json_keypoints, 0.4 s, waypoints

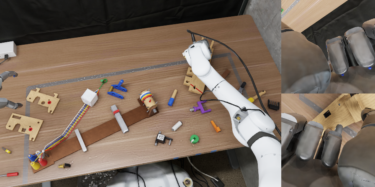R 701 -332 81, -23 -41 -88, -88 47 1, 41, tips -65 -137 234, -62 -189 234, -30 -145 134, -9 -147 130, 10 -154 122. L 557 432 316, 29 -18 -94, 96 7 28, 95, tips -74 115 223, -77 229 222, -30 153 127, -9 155 123, 10 161 115. Camera 47 80 1131, 46 -9 -88, -19 -98 0
{"right": {"points": [728.4, -283.2, 186.9, 728.0, -346.6, 80.5, 673.8, -317.7, 81.2], "thumb": [-65.2, -137.1, 233.6], "index": [-61.8, -188.5, 234.1], "middle": [-29.9, -144.5, 134.2], "ring": [-9.0, -146.8, 130.5], "little": [10.0, -153.5, 122.4]}, "left": {"points": [522.5, 453.7, 428.7, 611.9, 436.3, 331.7, 501.7, 428.1, 299.8], "thumb": [-74.3, 114.9, 222.8], "index": [-77.4, 229.2, 222.1], "middle": [-29.8, 152.9, 127.1], "ring": [-9.0, 154.8, 123.5], "little": [10.3, 160.5, 115.1]}}

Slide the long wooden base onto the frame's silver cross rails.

{"right": {"points": [728.0, -284.5, 171.0, 728.2, -351.7, 66.4, 671.1, -321.4, 66.8], "index": [-61.7, -188.4, 234.1]}, "left": {"points": [522.7, 453.7, 429.0, 612.2, 436.4, 332.0, 502.0, 428.2, 300.1]}}
